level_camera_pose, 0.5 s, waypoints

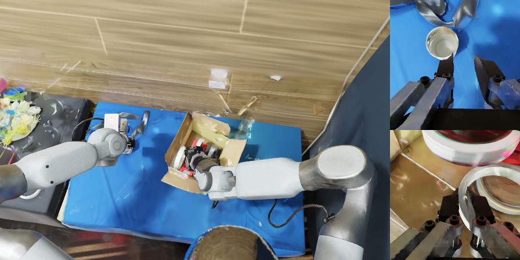R -9 1082 503, -34 65 68, -31 61 -73, 9. L -226 1065 517, 1 89 45, 100 0 -2, 23. Camera 1181, 2 88 47, 100 -2 0
R498771376466565568469561427009 L443766379501589545600500498023

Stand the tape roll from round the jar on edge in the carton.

R498778376466564569469561427021
